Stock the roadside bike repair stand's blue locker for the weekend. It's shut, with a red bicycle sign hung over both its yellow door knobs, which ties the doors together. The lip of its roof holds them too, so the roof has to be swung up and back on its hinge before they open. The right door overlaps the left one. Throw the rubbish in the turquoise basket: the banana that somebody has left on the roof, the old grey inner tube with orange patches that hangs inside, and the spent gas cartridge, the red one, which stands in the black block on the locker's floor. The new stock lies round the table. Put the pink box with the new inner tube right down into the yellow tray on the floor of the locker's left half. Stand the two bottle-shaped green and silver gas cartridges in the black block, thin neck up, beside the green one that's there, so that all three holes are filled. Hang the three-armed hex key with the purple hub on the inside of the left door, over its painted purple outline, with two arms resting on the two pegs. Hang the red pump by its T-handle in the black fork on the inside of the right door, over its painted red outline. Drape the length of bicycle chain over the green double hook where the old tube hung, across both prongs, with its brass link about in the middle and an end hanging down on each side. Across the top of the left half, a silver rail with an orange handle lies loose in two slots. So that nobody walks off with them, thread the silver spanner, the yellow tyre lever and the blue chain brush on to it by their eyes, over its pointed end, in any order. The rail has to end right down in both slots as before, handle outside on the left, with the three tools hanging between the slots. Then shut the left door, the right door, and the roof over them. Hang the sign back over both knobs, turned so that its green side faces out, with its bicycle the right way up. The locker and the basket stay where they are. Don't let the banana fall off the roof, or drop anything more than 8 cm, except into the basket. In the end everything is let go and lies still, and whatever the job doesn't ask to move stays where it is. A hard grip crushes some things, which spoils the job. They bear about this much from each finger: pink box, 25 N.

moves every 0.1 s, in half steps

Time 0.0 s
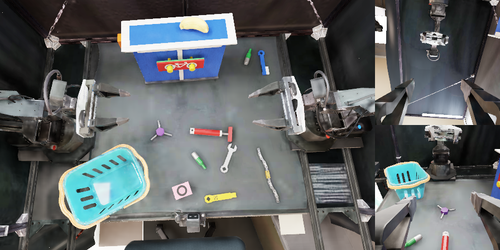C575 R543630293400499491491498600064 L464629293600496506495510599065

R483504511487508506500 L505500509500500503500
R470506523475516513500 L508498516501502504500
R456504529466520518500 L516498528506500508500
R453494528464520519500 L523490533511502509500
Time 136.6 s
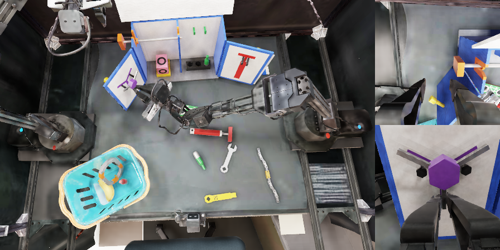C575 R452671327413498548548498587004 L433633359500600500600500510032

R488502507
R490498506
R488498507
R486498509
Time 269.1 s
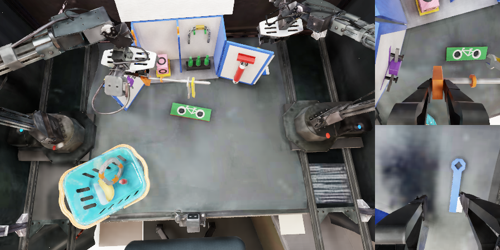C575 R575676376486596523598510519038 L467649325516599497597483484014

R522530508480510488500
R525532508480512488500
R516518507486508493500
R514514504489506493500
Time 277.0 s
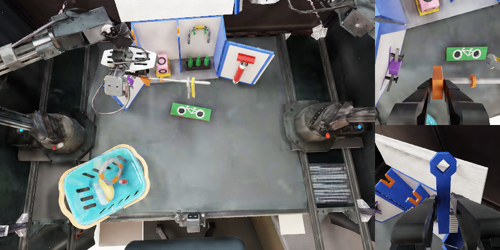C575 R531606368426540553566528570015 L467649325516599497597483484014

R449460436524476519490
R458472441520480515490
R469490438517480514490
R478506433516480513490
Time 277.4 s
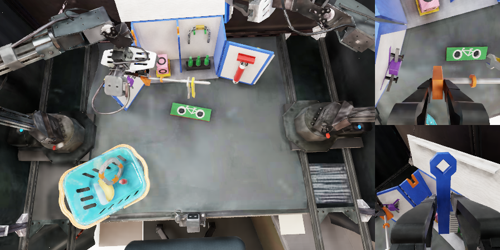C575 R524604356416528547553525581015 L467649325516599497597483484014

R481514427515480511490
R485508450511486507490
R490518454511488507490
R496530449511486507490
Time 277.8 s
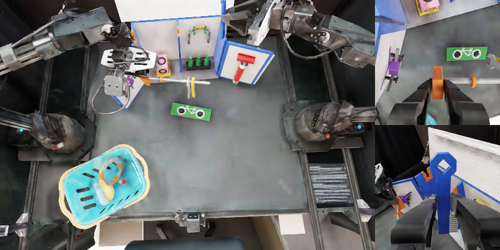C575 R522608346411522540544522587015 L467649325516599497597483484014

R497540437512484505490
R496526454507488505490
R498530457509490505490
R501540455509490505490
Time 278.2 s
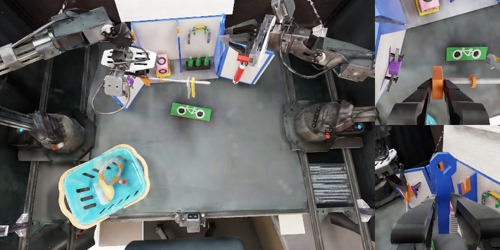C575 R522615337408518534537518591015 L467649325516599497597483484014

R502548443512488505490
R501532460508490504490
R503536463510490502490
R505544459510490502490
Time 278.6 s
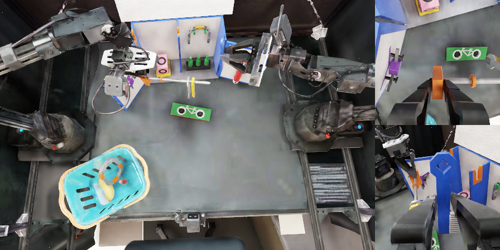C575 R523623328405515529531515594015 L467649325516599497597483484014

R506554448511488501490
R502534462510492502490
R503540463508492501490
R505548462510490499490
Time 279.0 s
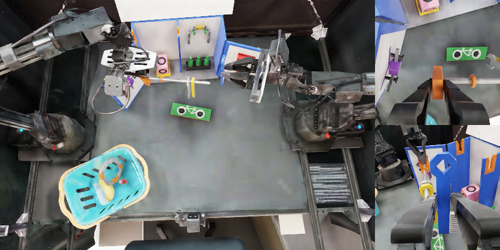C575 R525632321404513524525509596015 L467649325516599497597483484014

R505558456510490497490
R502544465509492498490
R497538471506492498490
R495534478507494496490
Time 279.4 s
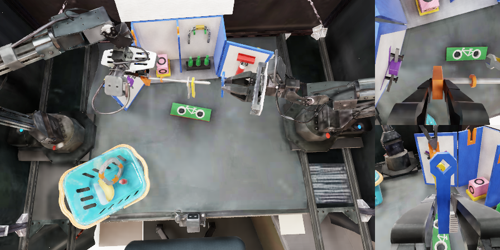C575 R526639314403513519520505598015 L467649325516599497597483484014

R493532480507494496490
R493528480506494498490
R494522484506496498490
R494518487506496498490
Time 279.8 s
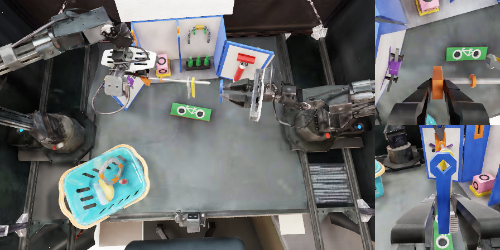C575 R525644311402514517517502598015 L467649325516599497597483484014

R494516487504496499490
R494516490504496499490
R494516490506496498490
R495514488
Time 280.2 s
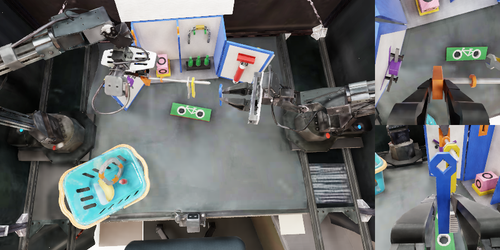C575 R525647309402515515515499599015 L467649325516599497597483484014

R495510491
R496504495
R496502501
R496500501
R496502501
R494500499
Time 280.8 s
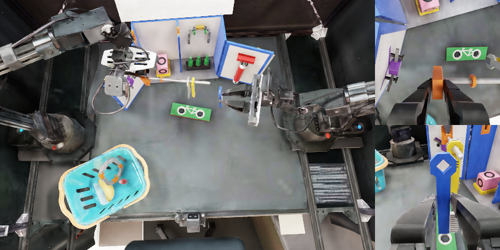C575 R525648308402515515515499599015 L467649325516599497597483484014

R496500501
R496498501
R497496500
R497496500
R497494500
R498494501
R498496501
R498496501
R498496501
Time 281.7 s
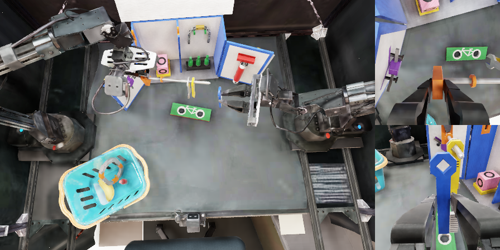C575 R525648308402515515515498599015 L467649325516599497597483484014

hold
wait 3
R494502515
R487504532499502498490
R483508543
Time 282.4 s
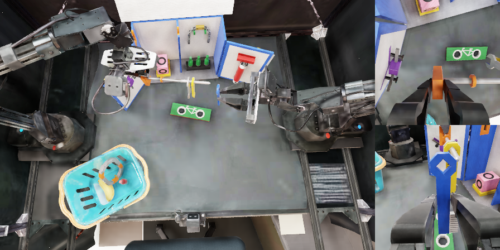C575 R523648311402515515515499599015 L467649325516599497597483484014

R483508543499502496490
R489506527
R495502512
R498504501
